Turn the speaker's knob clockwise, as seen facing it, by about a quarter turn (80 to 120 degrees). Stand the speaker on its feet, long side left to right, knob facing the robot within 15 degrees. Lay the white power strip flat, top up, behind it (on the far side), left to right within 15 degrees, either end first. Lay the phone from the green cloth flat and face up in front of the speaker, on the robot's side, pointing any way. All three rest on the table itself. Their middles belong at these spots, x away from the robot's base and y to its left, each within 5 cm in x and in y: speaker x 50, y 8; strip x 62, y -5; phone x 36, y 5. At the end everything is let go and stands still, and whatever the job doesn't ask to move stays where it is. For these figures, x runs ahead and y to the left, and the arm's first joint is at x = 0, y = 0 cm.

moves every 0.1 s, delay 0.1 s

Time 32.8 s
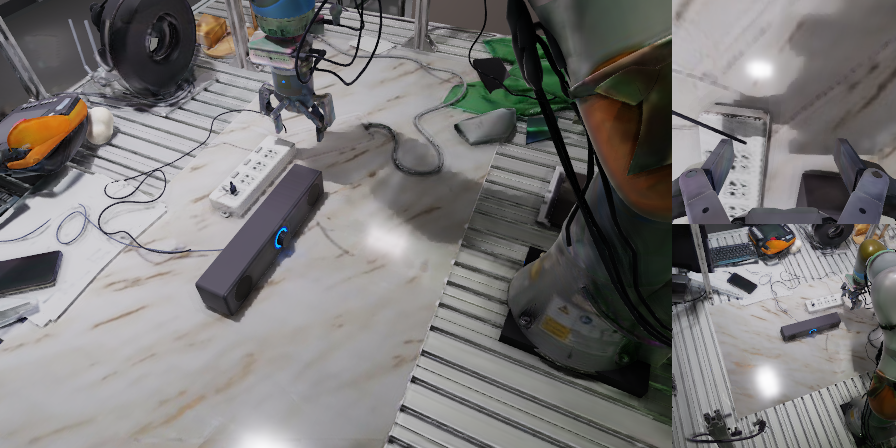C548 R476652446499600500406500535087e527502384

R559498538500496500500
R558498538500496500500
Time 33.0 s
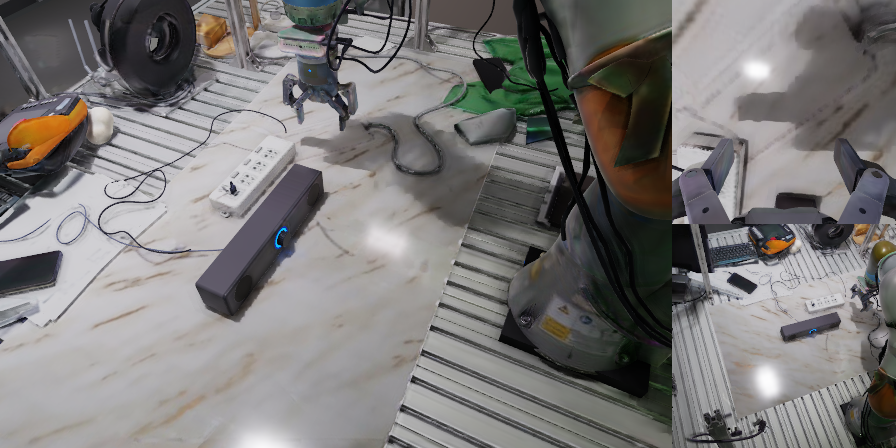C548 R487652453499600499405500531087e532501389

R558498538500496500500
R559498538499496500500
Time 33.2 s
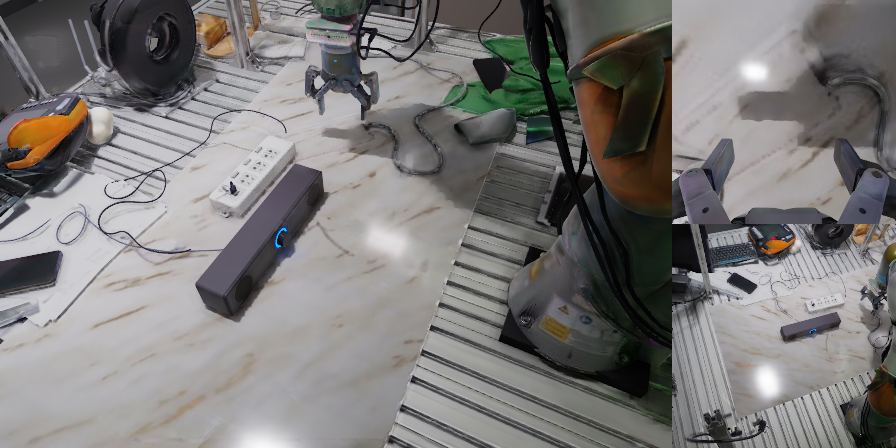C548 R498651461499600499404499527087e537500393

R559498537499496499500
R558499538500496499500
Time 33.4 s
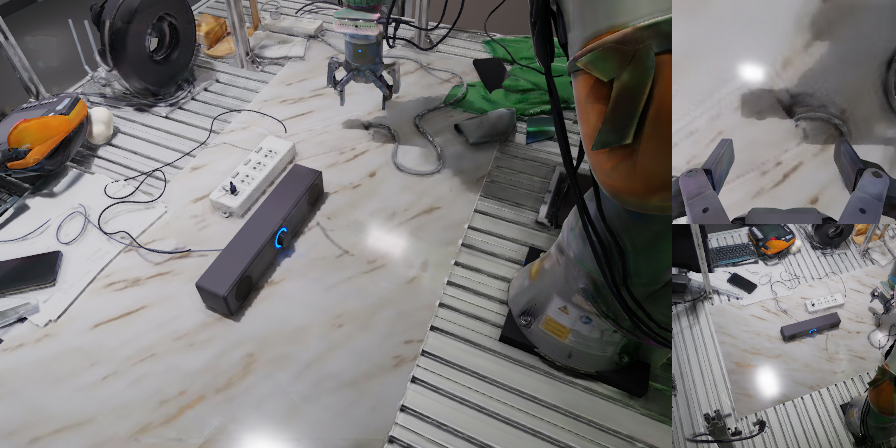C548 R510651468499600498403499523087e542500397

R558500537500496500500
R559500537499496500500
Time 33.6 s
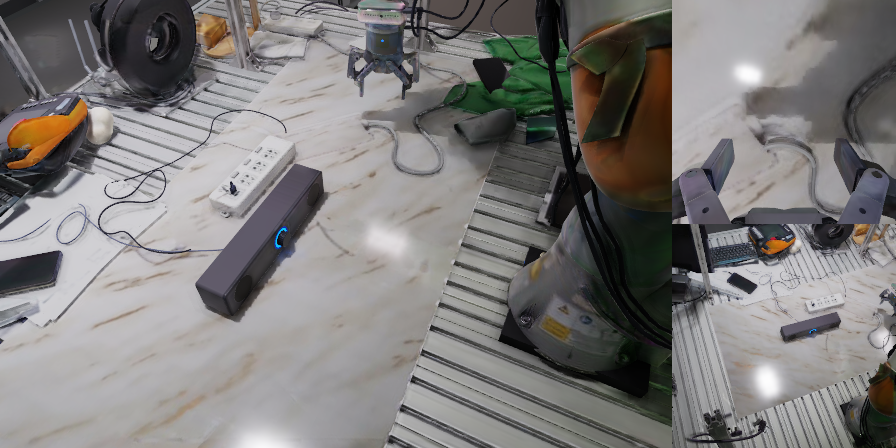C548 R520651476499600499402500518087e547501401

R560500538499496500500
R558501538499496499500
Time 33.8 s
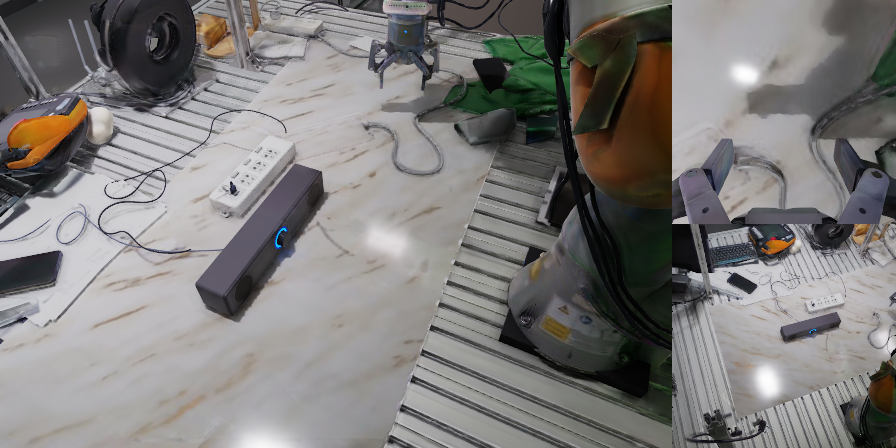C548 R532650483499600498401499514087e552502406

R559501537499496499500
R558501537500496500500
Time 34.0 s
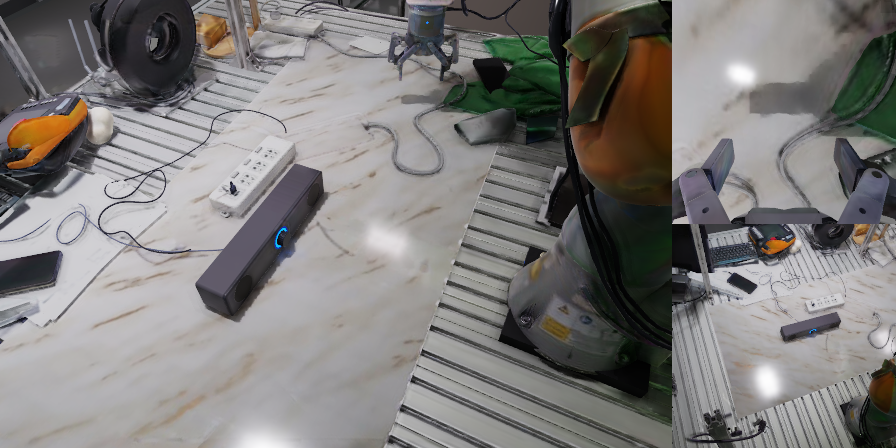C548 R540650489499600498401500512087e555504410

R559501537500496500500
R559501537499496499500
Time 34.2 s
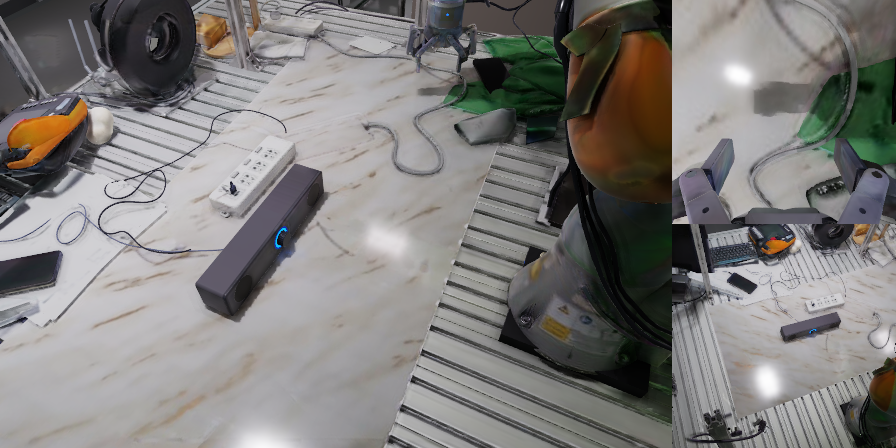C548 R554650498499600498400499506087e562508415

R558502537499495499500
R558503537500495500500
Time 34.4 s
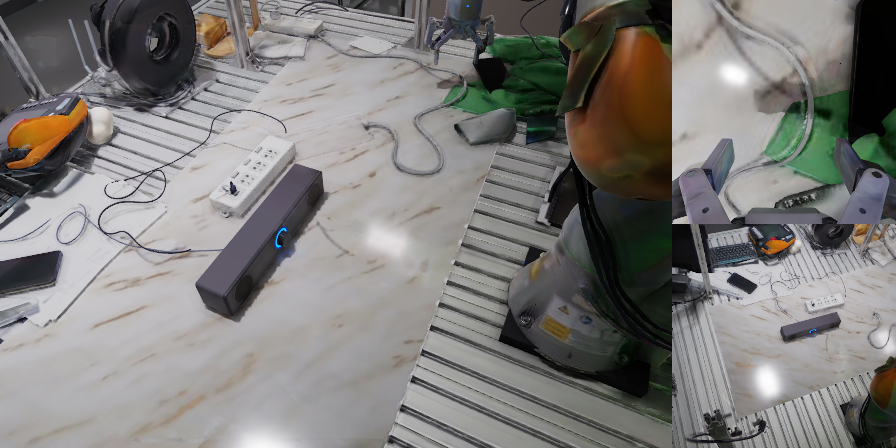C548 R565649505500600497400500502087e567512420

R558504536500496500500
R550508531499497500500
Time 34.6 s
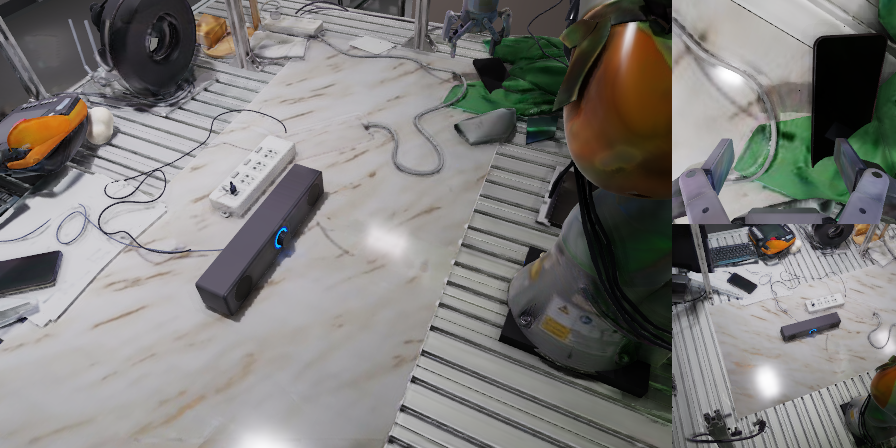C548 R576649513500600497400500498087e573517425

R542512526499497499500
R524520514
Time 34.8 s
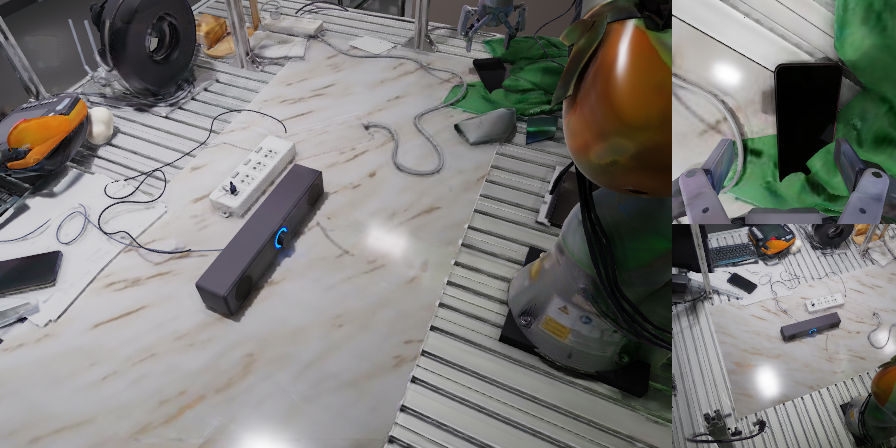C548 R585650519500600497400500495087e578522429

R511525505
R502518499
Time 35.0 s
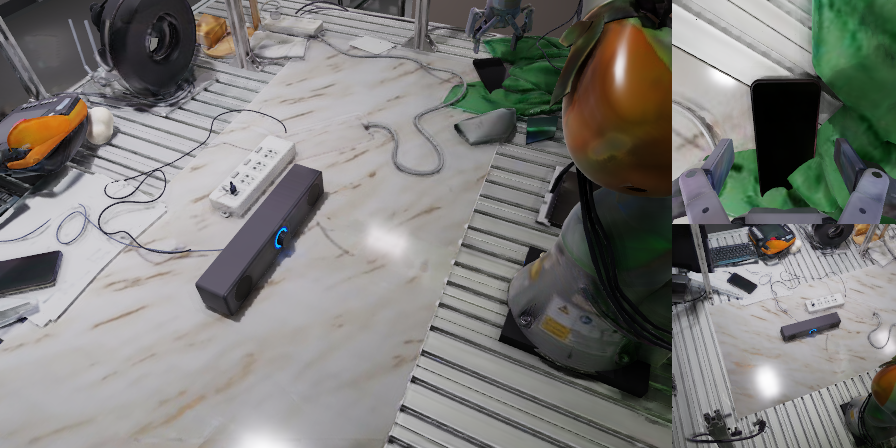C548 R589654522500600497400500495087e580526432

R501508498
hold
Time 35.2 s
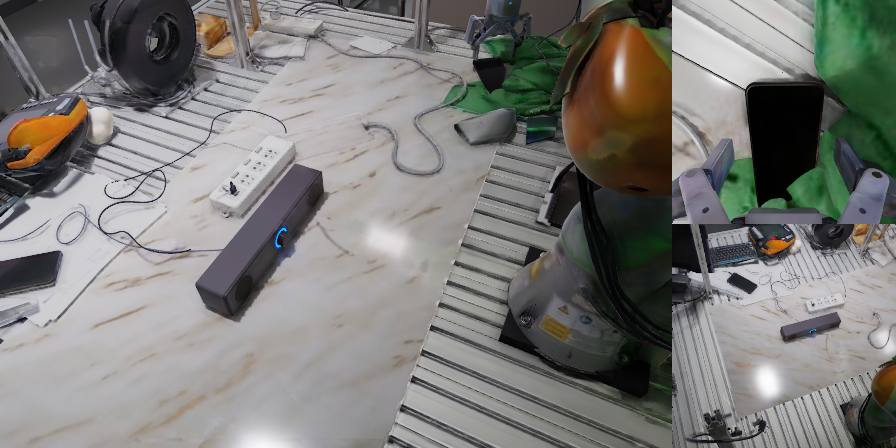C548 R590657521500600497400500495087e580528433

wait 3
R500502499
R500503500
R500503500
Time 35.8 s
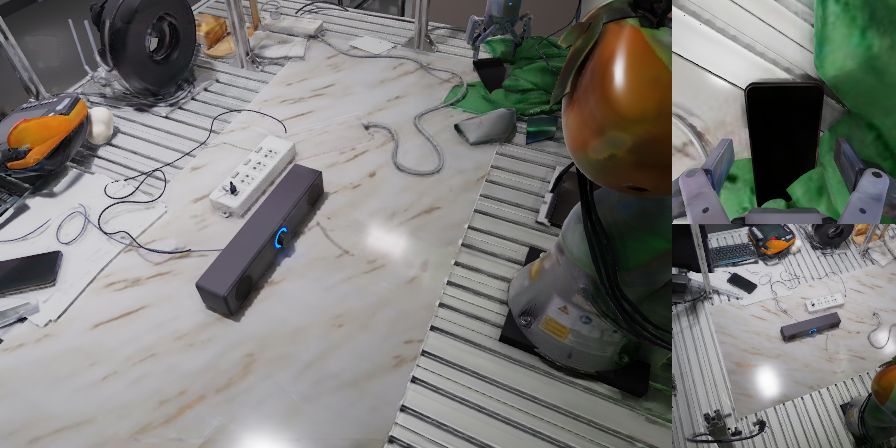C548 R590658521501600497400500495087e580528433

R500503500
R500503501
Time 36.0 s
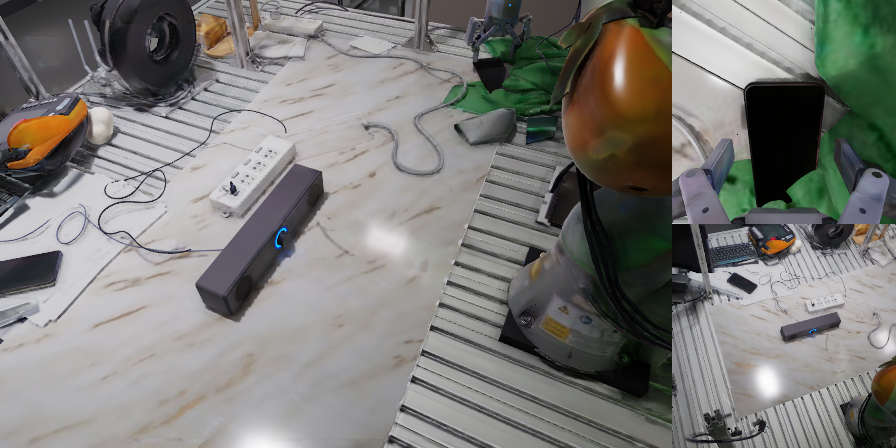C548 R590658521501600496400500495087e580529433

R500503500
R500503500
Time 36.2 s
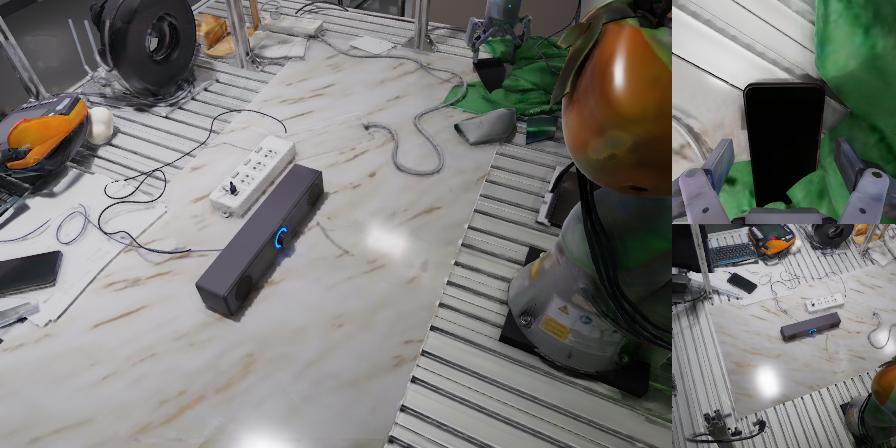C548 R590659521501600496400500495087e580529433

R500502500
R500503500
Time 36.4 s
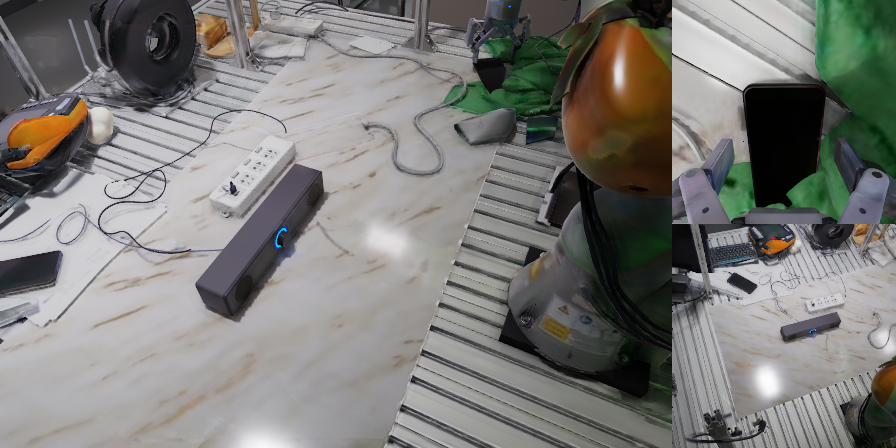C548 R590659521501600497400500495087e580529433

R500503500
R500503500
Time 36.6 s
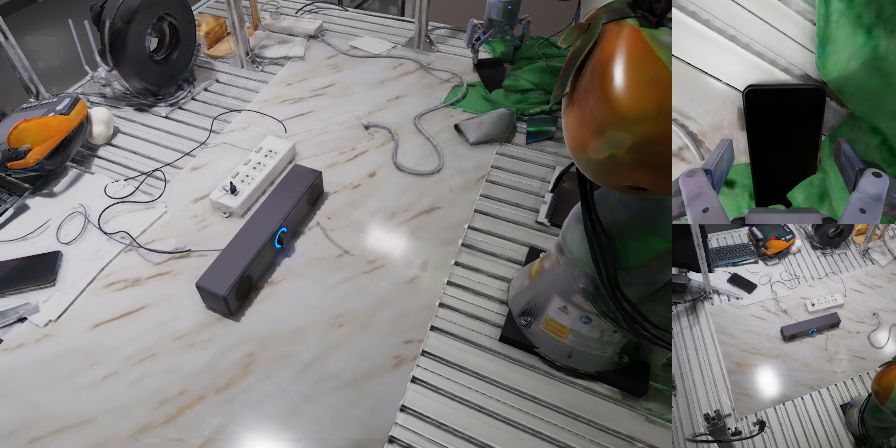C548 R590660521501600496400500495087e580529434

R500503500
R500503500
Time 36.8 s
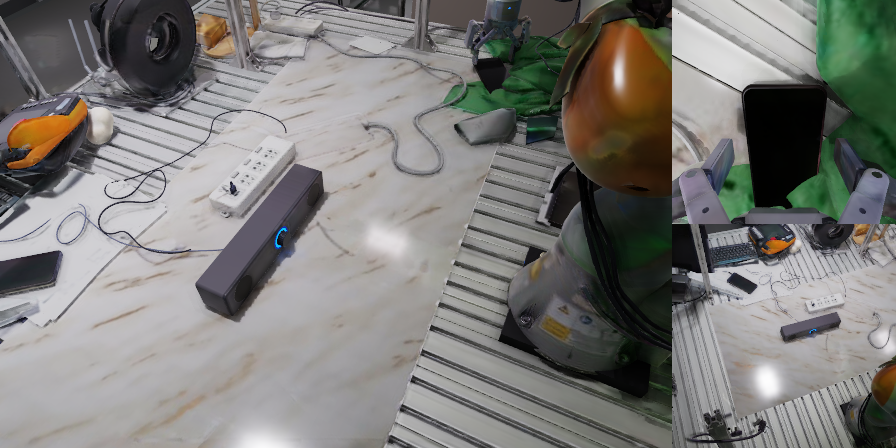C548 R590660521501600496400500495087e580529434

R500503500
R500503500
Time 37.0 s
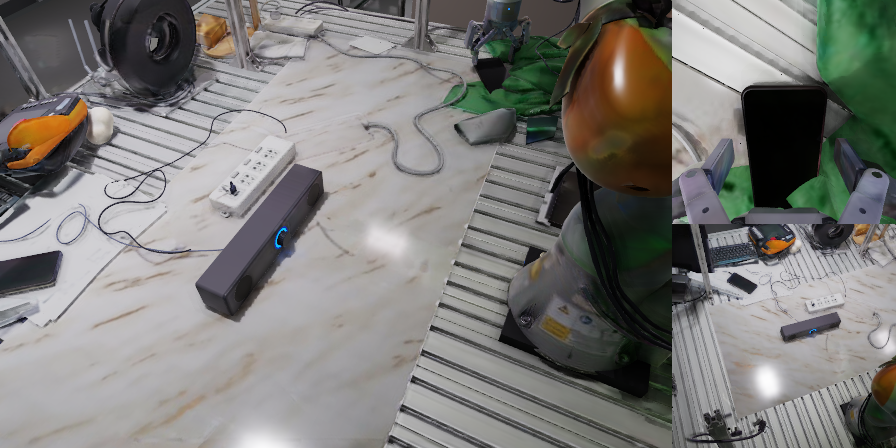C548 R590661521501600497400500495087e580530434

R500503500
R500503501
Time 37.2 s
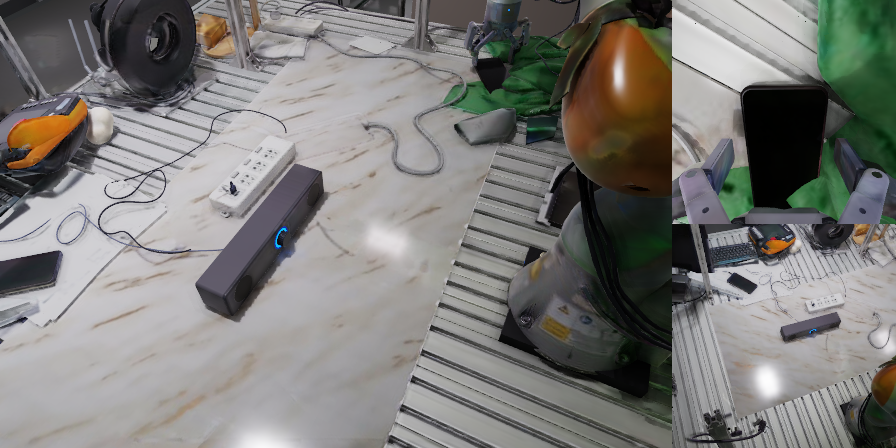C548 R590661521501600496400500495087e580530434

R500503500
R500503500
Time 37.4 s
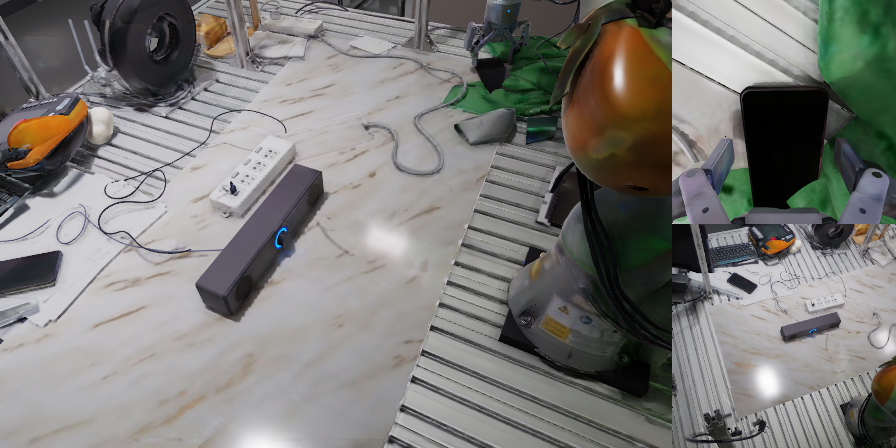C548 R590662521501600496400500494087e580530434

R500502500
R500503500
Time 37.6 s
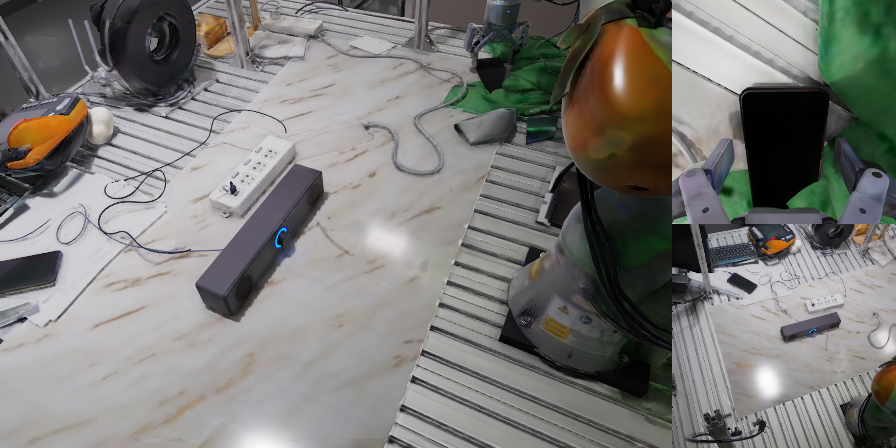C548 R590662521501600497400501494087e580530434

R500503500
R500503500
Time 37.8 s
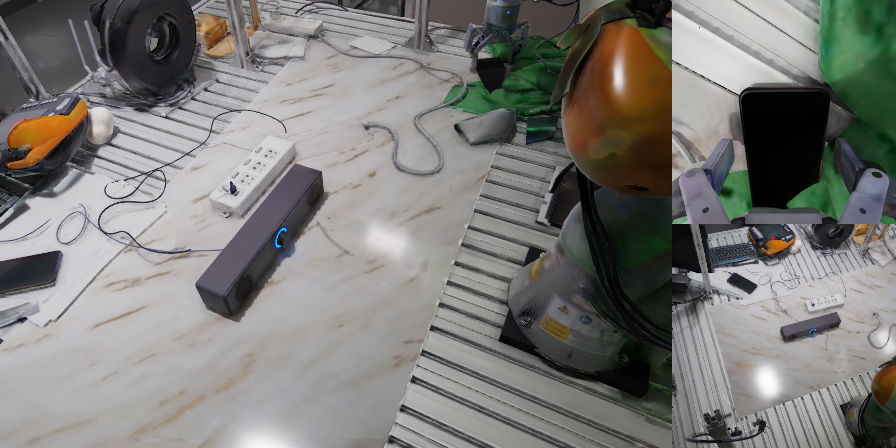C548 R590662521501600496400501494087e580531434

R500503500
R500503500
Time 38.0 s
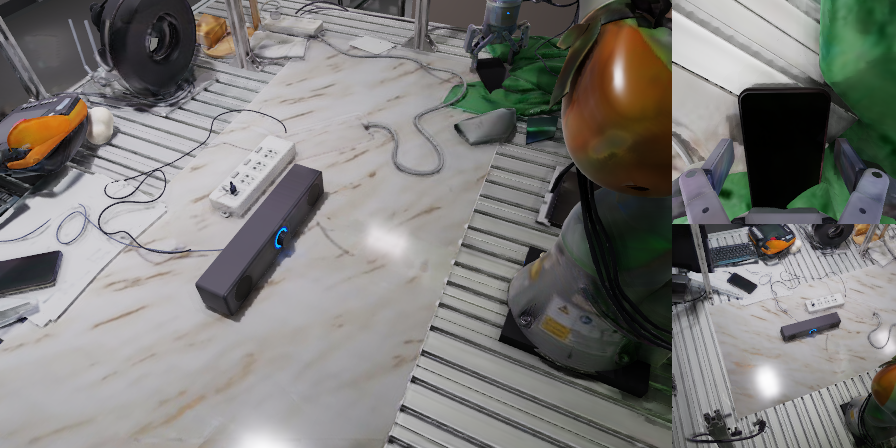C548 R590663521501600497400501494087e580531434

R500503500
R500503500
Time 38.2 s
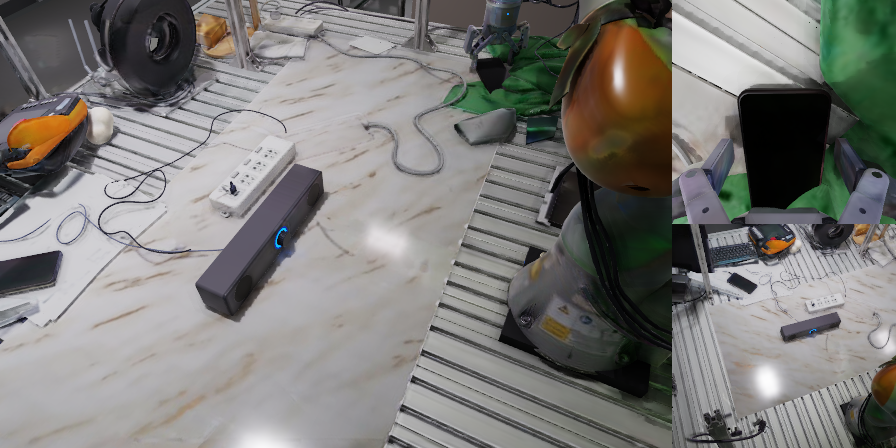C548 R590663521501600496400501494087e580531434

R500503501
R500503501
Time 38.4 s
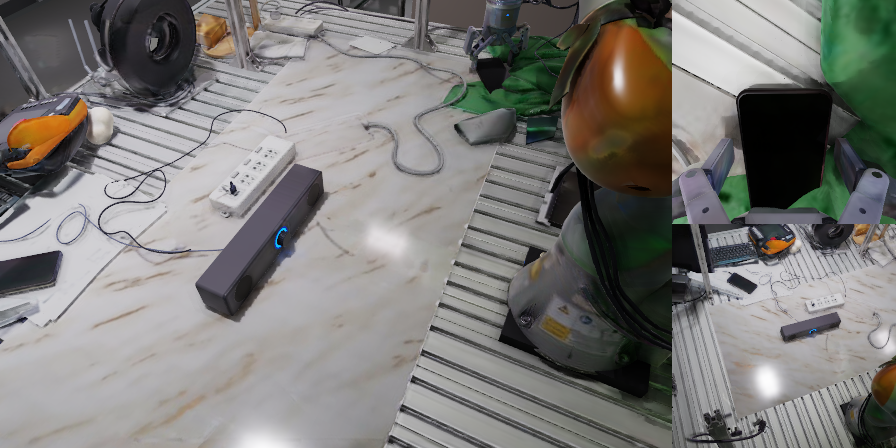C548 R590664521501600496400501494087e580531435

R500503501
R499502500
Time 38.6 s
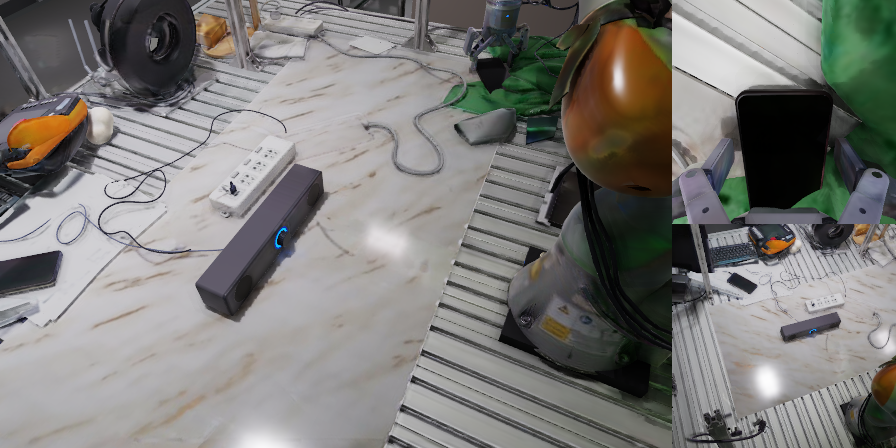C548 R590665521501600496400501494087e580532435

R499501500500500501460
R499500500500500501460
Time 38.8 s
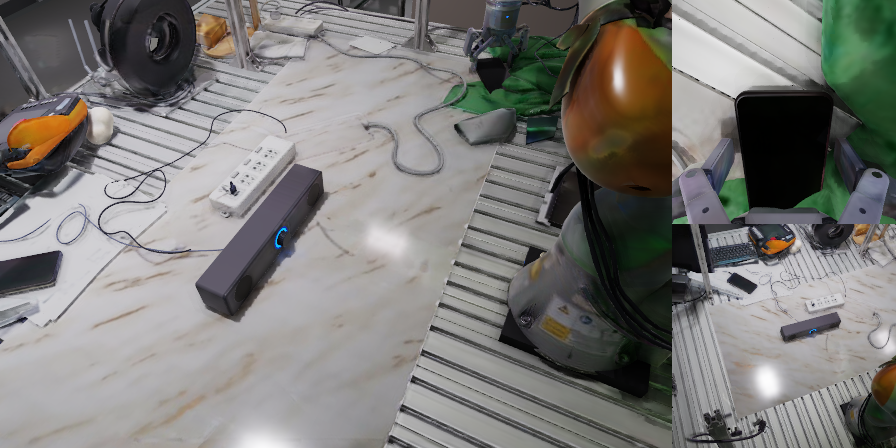C548 R590665521501600496400500494086e580532435

R500500500500500500460
R500500500500500500460
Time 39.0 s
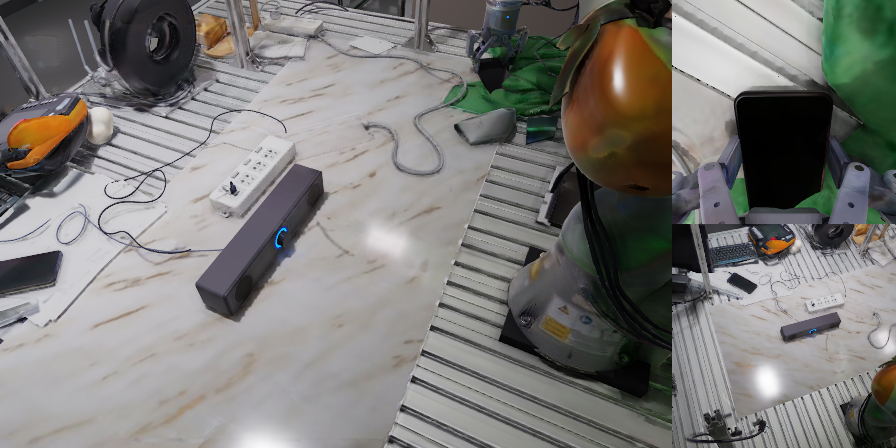C548 R590665521500600496400500494073e580532435

R500500500500500500460
R500500500500500500460
